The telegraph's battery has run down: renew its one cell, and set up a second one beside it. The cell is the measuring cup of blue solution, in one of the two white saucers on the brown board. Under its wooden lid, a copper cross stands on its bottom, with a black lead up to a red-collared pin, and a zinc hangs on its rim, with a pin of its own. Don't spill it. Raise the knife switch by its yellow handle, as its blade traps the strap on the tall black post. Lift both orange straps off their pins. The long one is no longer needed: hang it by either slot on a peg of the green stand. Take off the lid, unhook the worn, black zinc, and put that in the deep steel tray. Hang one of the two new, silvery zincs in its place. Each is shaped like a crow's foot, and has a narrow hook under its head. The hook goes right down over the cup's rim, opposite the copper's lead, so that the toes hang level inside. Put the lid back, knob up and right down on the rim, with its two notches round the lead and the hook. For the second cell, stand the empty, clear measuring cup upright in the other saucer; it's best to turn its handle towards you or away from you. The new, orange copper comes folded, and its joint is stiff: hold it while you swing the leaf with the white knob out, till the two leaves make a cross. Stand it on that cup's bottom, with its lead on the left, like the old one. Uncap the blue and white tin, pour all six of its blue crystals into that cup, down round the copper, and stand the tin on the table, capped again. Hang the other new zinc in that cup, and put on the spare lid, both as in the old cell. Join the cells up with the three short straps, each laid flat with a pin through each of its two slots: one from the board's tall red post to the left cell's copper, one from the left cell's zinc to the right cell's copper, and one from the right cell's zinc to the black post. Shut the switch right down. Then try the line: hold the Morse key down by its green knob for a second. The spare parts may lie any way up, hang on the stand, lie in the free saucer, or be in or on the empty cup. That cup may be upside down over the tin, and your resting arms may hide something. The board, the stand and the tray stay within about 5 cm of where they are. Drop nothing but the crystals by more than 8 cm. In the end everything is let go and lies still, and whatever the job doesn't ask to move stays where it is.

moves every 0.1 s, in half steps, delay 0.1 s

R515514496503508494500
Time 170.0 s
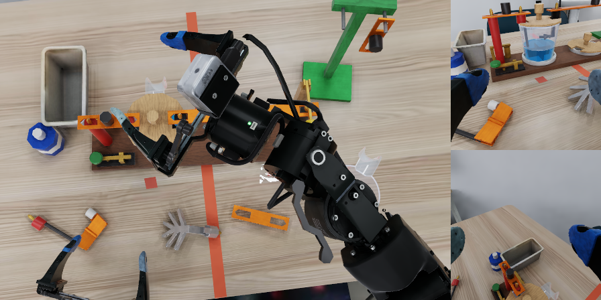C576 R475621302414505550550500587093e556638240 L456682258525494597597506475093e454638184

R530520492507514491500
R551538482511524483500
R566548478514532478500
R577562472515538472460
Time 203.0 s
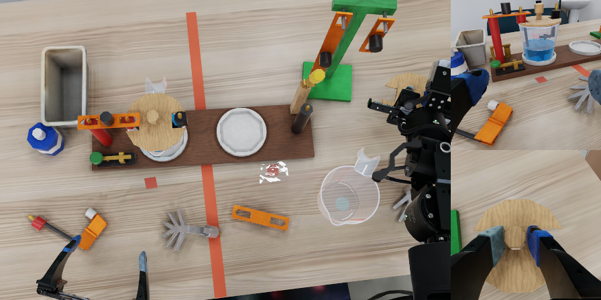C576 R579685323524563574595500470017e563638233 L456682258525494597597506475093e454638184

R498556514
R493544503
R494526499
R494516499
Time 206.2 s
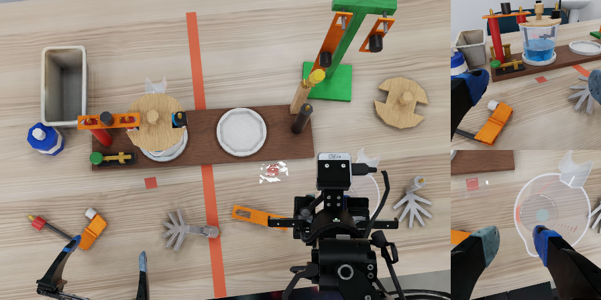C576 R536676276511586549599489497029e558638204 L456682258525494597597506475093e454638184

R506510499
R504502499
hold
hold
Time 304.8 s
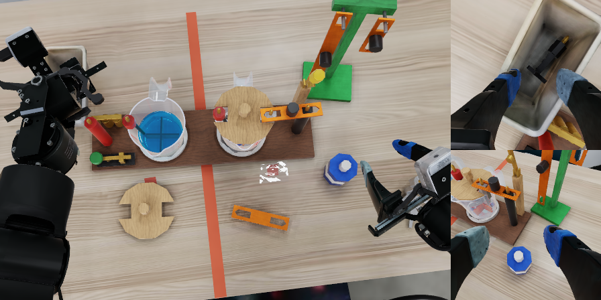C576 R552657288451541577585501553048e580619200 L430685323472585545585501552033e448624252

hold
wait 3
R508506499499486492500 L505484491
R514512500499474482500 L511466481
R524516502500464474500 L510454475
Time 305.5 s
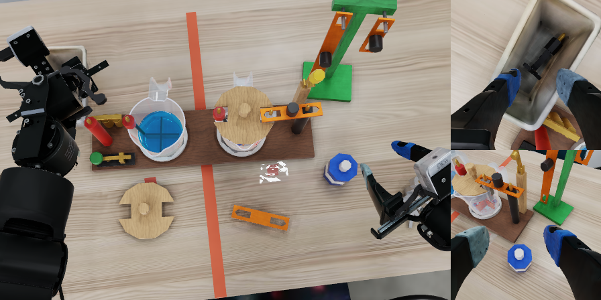C576 R553659288446544572579496561048e583616203 L433681322473585546585499553033e445626249

R526516504500456472500e553446565 L507454467
R528520502499454469494e553436577 L503458452512514504500
R529526498495450465495 L499464439522528503500
R529528496495450467500 L488476407523538506500e443536361
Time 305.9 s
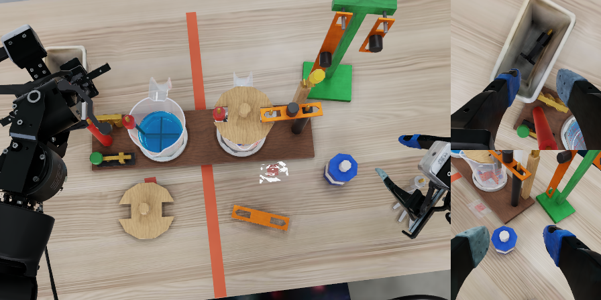C576 R558662288436557552552482584045e591608215 L435671315478580555590495543033e436629235

R530524501497452467500 L484476394529544509500e448520342
R530522501499454467500e507474562 L489476389532544505518
R530522501499454467500e503476559 L490480385527546506518
R535524499497452465500 L488478385527546510510
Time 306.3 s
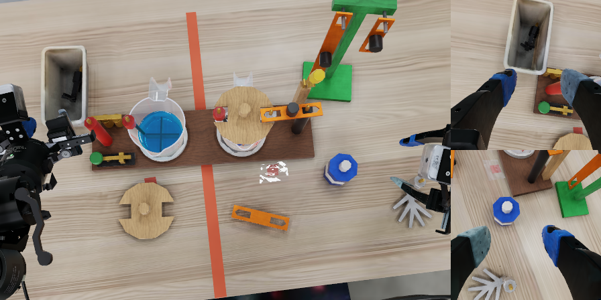C576 R563667287437572528513475596045e592604227 L434663298498561579599490510049e425628209

R532522501497454467500 L490478385527546510500
R530520503499454469500 L495490392523546510500
R530520501499452469500 L498498396519544509500
R524522504498454471500 L497512418509530507500
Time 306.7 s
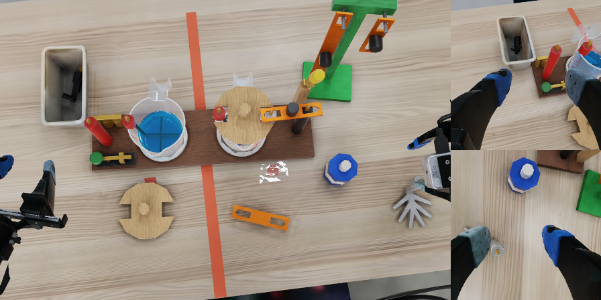C576 R571672286451587506473478594045e591603236 L433656280523540589597497476050e419615190

R522520503498454471500 L495520441503518505500
R522520503500452472500 L497514469500510502500
R524520504500452472500 L496510487
R524524502498454471500
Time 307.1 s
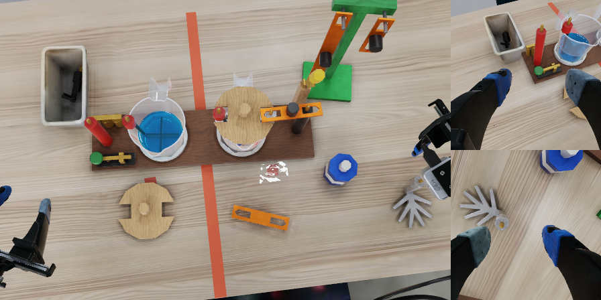C576 R577677286473596491438489578045e588606242 L432659273529539587595499468050e418609185

R522526501498454473500
R510530500499470484500
R498534498499486492500e489504519
R498524498499494496500e494500513
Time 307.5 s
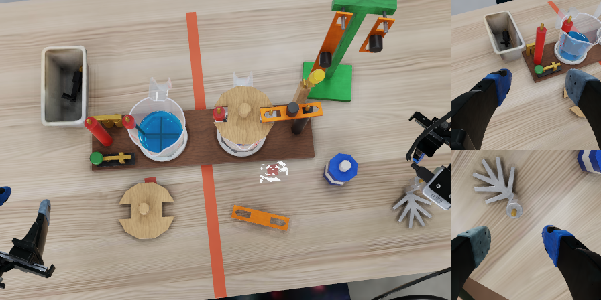C576 R580683285488598486422499563045e586607246 L432659273530540587595499468050e418609185

R502508498
hold
R499498504
R497498504
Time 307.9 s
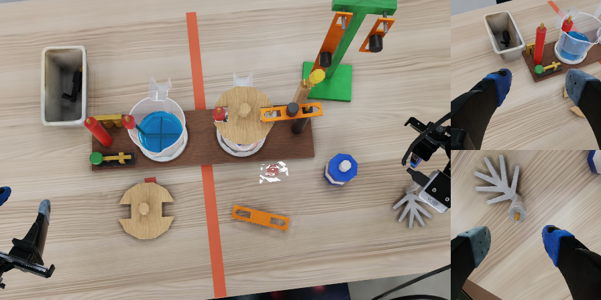C576 R581684285490598485421501562045e586607247 L432659273530540587595499468050e418609185

R497500504
hold
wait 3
R499516496
R495534493502498500500
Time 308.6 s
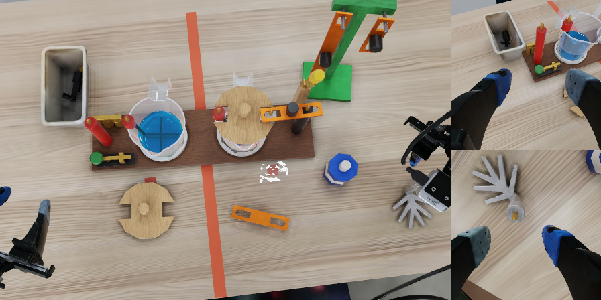C576 R581684285489598486421500562045e585608247 L432659273530540587595500468050e418609185

R493542491
R496542489
R497534491
R499528492
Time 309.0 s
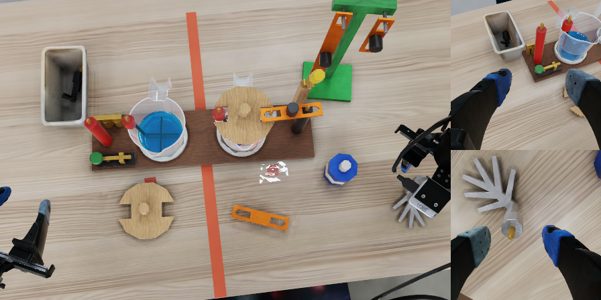C576 R580691284489598486421500561045e583611248 L432659273530540587595500468050e418609185

R499516496
R501510496
R501506496500500500460
R501504496500500500460
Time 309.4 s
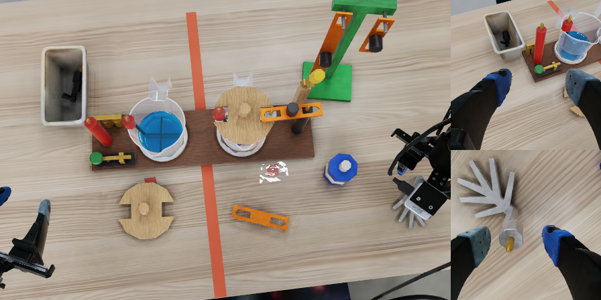C576 R580694284489598486421500561031e582613248 L432659273530540587595500468050e418609185

R500502498500502500469
R500502498500502500482
R501502496500500500482
R501502496500500500482
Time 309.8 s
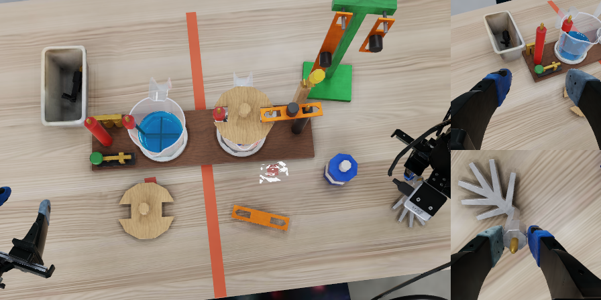C576 R579694284489598486421500561019e582613248 L432659273530540587595500468050e418609185

R503486496
R502468498
R501456496
R495452491
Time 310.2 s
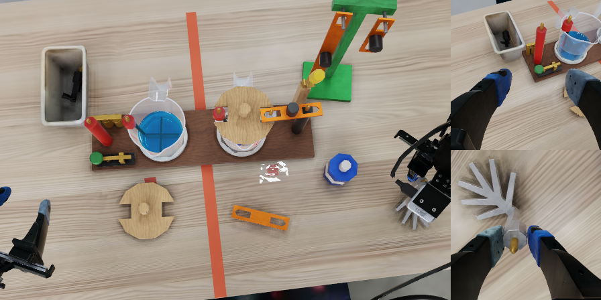C576 R580690282490599486421501561019e585610245 L432659273530540587595500468050e418609185

R486468461504506503490
R482484434506510503490
R480496392504512503490
R475498373505514505490
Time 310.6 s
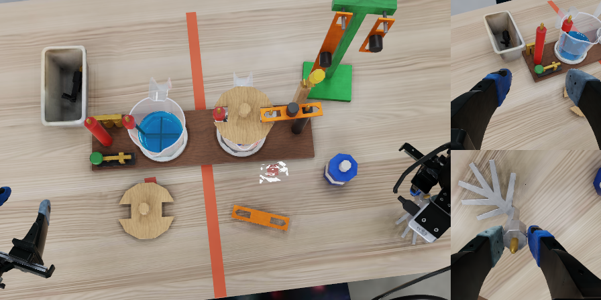C576 R577687270487599491427497568019e591601238 L432659273530540587595500468050e418609185

R465492371503518505490
R458490378504522503490
R432482418501534504490
R412476456497544504490
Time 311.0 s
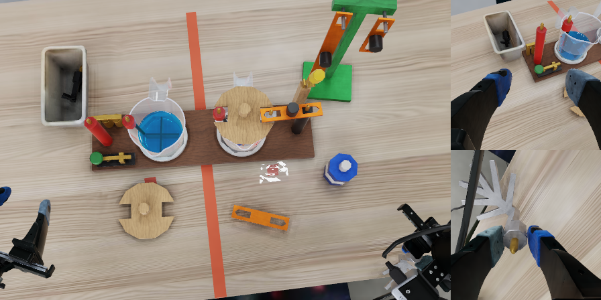C576 R569686248486599498442494581019e594591231 L432659273530540587595500468050e418609185

R391470511499550504490
R381466538497554506490
R371462561503554509490
R373462563503554507490
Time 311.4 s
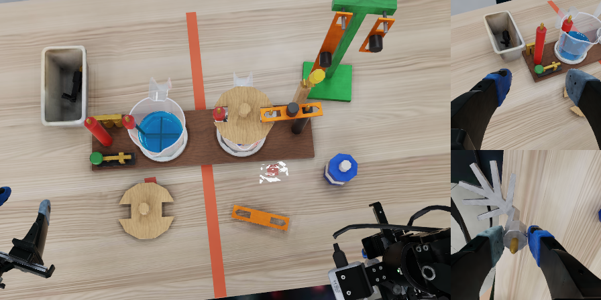C576 R548680253488599502481496598019e592599234 L432659273530540587595500468050e418609185

R371462563503556507490
R368460564505556509490
R371460563503556509490
R375462561501556508490
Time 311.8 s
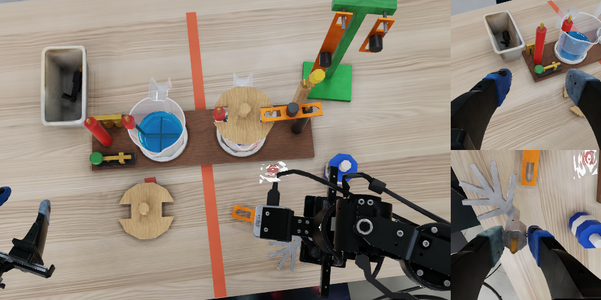C576 R524674265489599507523495597019e580618243 L432659273530540587595500468050e418609185

R379464564501556506490
R378464566501556506490
R388466580501544506490
R405468592501532504490
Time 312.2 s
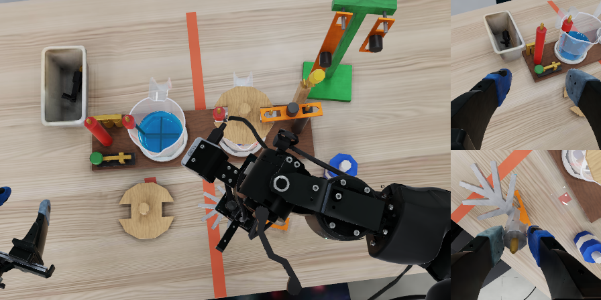C576 R500668278489599511558498581019e559625258 L432659273530540587595500468050e418609185

R417472606501520506490
R424474614500510510490e419452552
R441476606500506510490e432446544
R457478596503504505490
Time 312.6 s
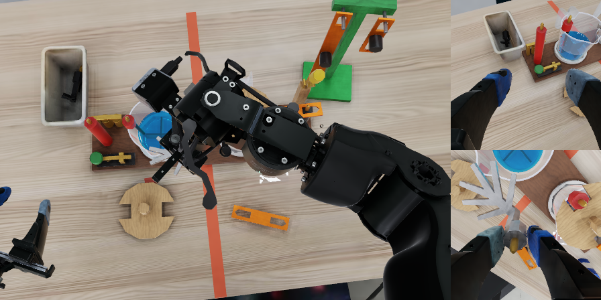C576 R485663299484598511566503575019e543619268 L432659273530540587595500468050e418609185

R473500556
R483516530501502504490
R494512513
R497504506e499492504
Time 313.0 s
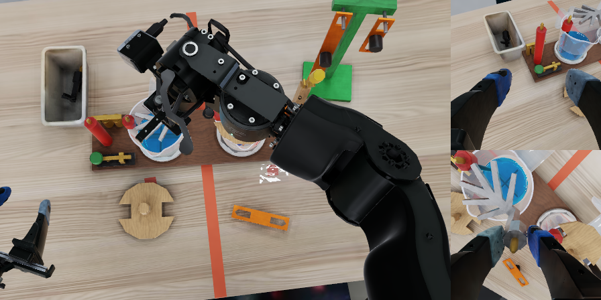C576 R482664307483598511566503575019e536615271 L432659273530540587595500468050e418609185

R496498501
R501496506
R499496506
R499494506
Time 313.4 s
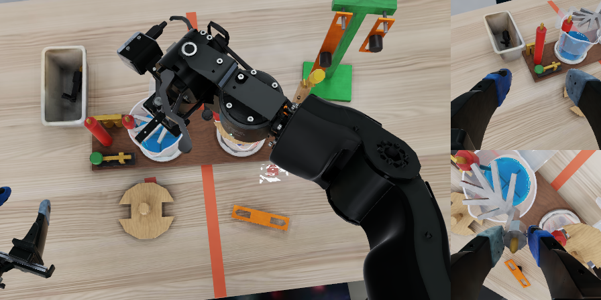C576 R481665306482598510566504575019e536614271 L432659273530540587595500468050e418609185

R499494506
R499498504
hold
hold
